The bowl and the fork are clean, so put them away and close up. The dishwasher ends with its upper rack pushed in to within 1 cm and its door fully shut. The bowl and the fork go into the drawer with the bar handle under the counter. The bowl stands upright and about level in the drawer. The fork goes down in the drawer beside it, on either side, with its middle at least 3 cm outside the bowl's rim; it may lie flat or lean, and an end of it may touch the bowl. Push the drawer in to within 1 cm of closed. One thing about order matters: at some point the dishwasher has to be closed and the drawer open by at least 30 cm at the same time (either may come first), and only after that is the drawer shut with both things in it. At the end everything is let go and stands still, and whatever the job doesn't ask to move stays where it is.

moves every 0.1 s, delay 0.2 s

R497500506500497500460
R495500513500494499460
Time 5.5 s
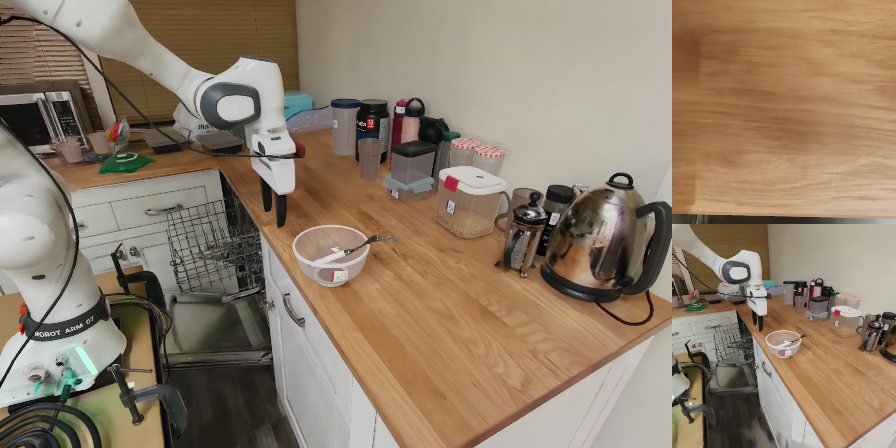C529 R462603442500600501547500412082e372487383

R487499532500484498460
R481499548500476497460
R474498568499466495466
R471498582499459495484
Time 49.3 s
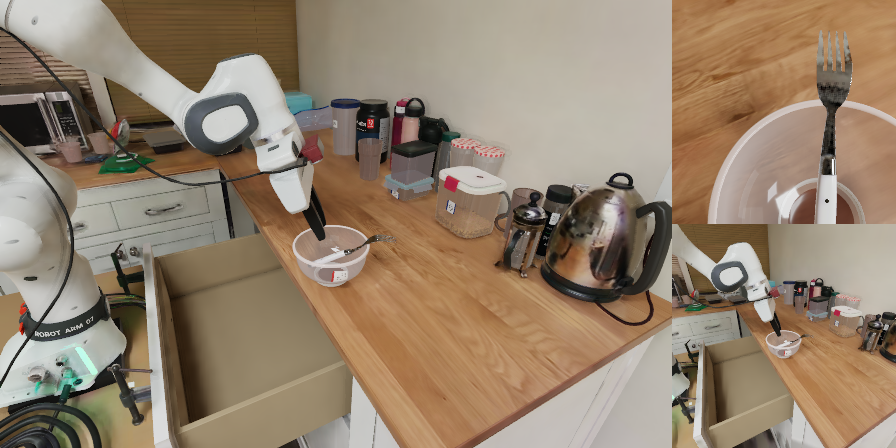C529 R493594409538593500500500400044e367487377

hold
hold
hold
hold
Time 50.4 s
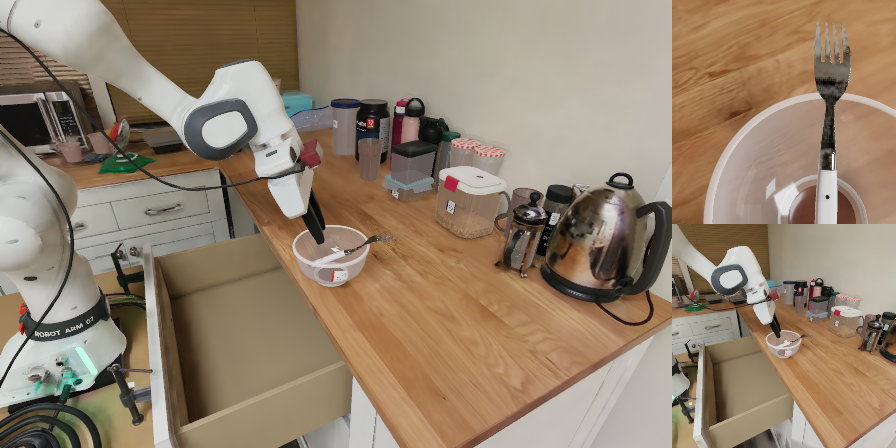C529 R493597409538592500498501400044e369487378

R522533498
R522528499
R521524499
R518517499
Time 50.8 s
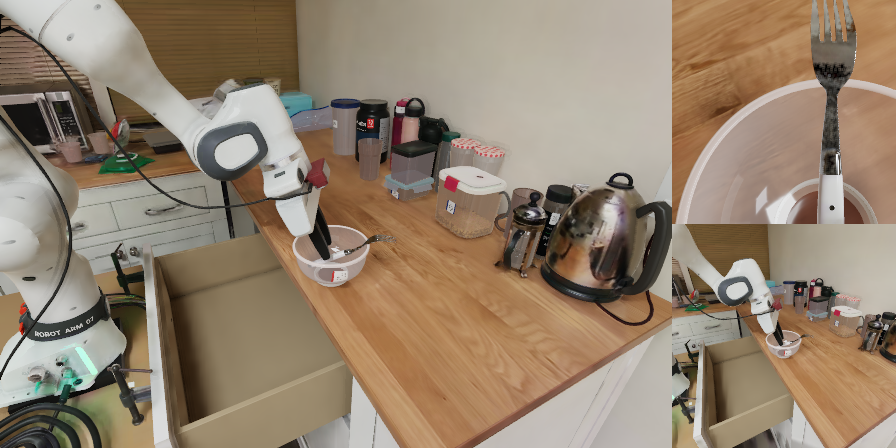C529 R496606408538593499496501400044e377487381

R515511499
R512507499
R511505499
R510505499
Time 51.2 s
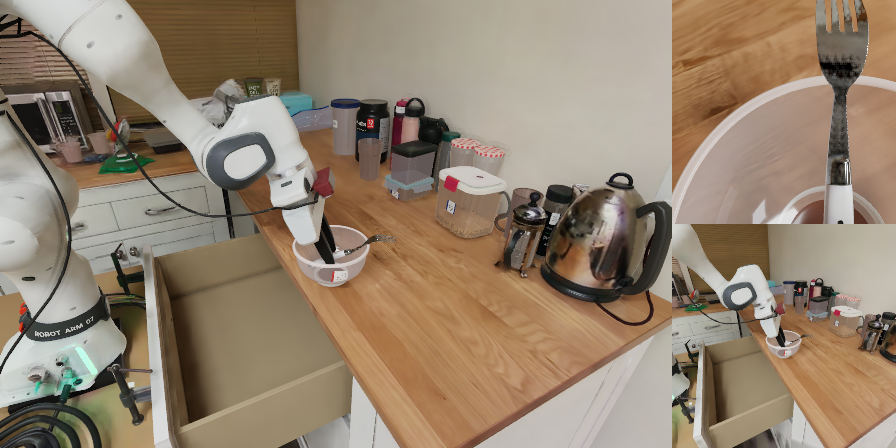C529 R498609408537593499496501400044e382487383

R510505499
R509505499
R507505500
R504504501
R502502502
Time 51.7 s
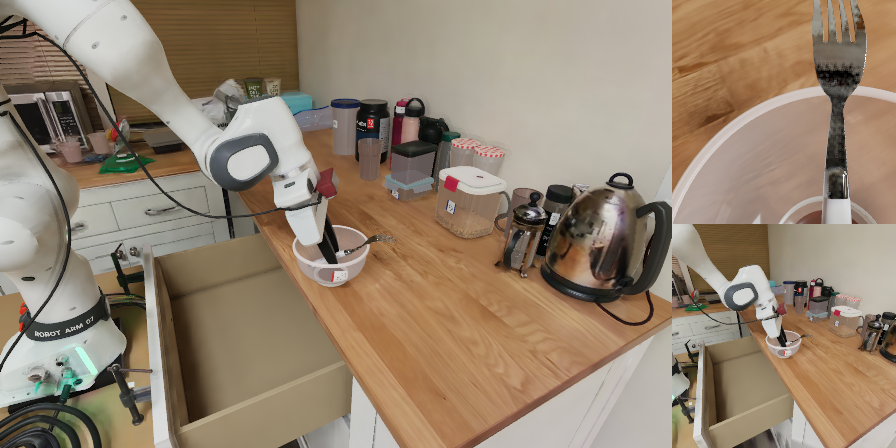C529 R500610408538593499495501400044e384487383

hold
R499498500
R498498499
R498498499
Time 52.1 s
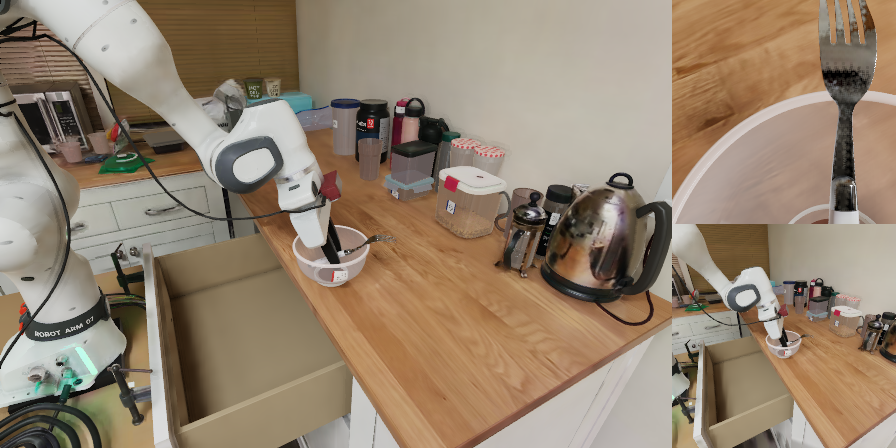C529 R501611408537593499495500400044e386488384

R498498499
R498498500
R498498500
R498498500
R498498500
R498498500500500500460
R498498500500500500460
R498498500500500500471
R498499500500500500486
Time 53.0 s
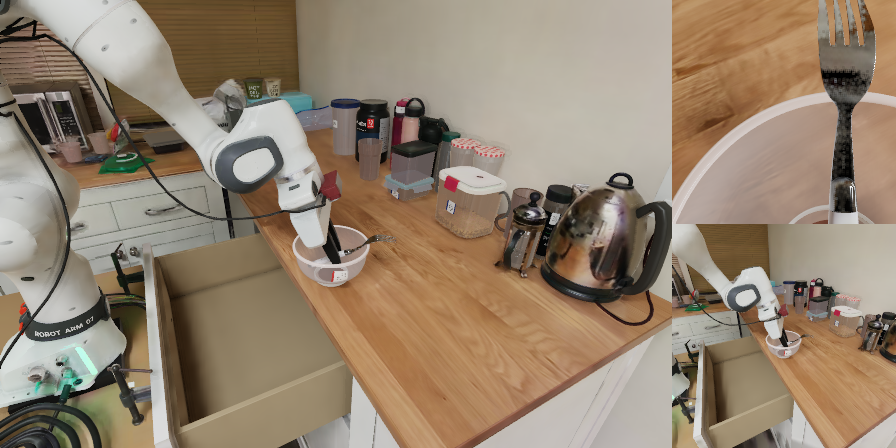C529 R501611408537593499495500400029e386488384

R497500499500500500486
R497500499500500500486
R497500499
R498500499
hold
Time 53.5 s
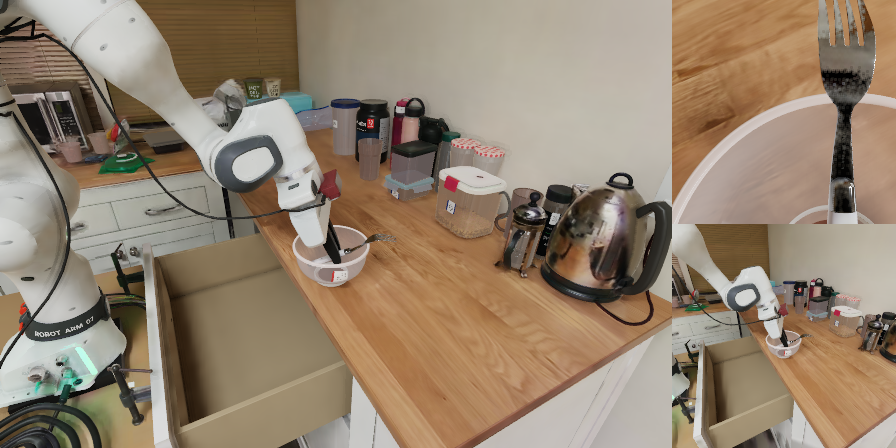C529 R501611408538593499495500400014e386488384

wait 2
R501493500
R502485500
R503464499
R504446499
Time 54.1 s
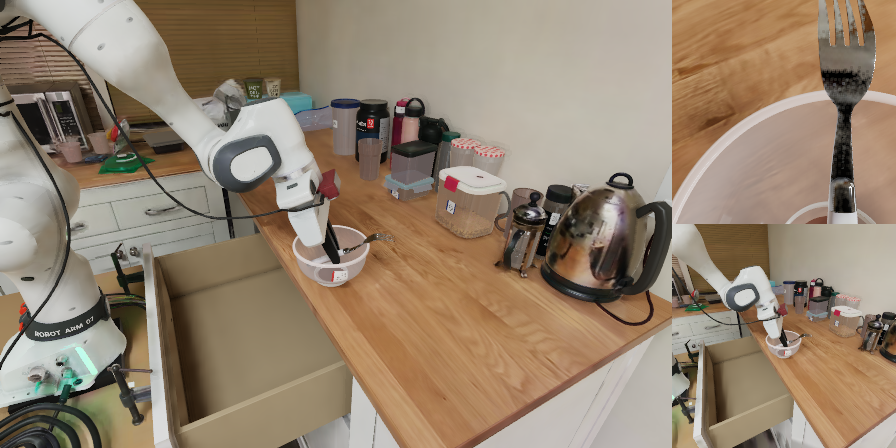C529 R500610408538593499495501400014e384488383

R504432502
R501426505501499502490
R488438509501499505490
R477453512502500507490
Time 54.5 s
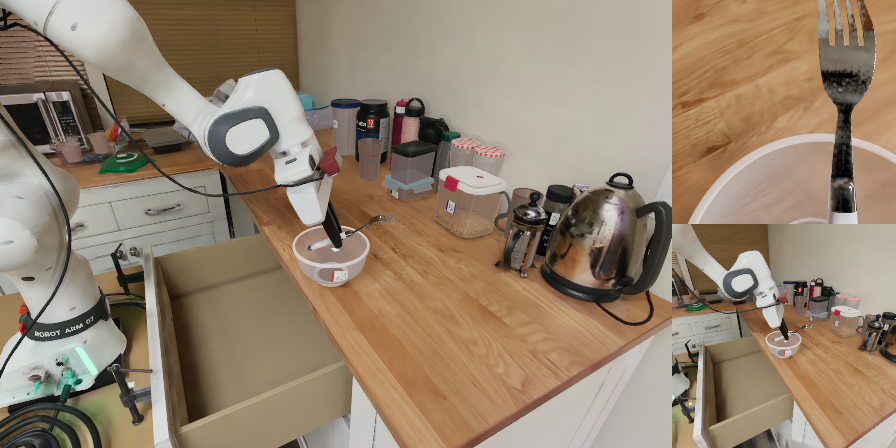C529 R501596406539592496493499400014e376487381

R455476517502503511490
R438493522503505514490
R420505526503508517490
R408511528504510518490
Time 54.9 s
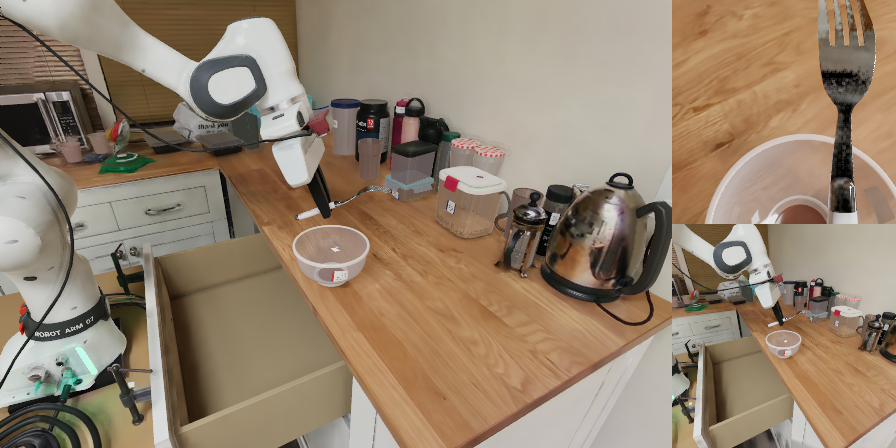C529 R494581407533594494489497401014e363487377

R401513528504511519490
R399512527504511519490
R400515526504511518490
R403518526504511517490e459517482
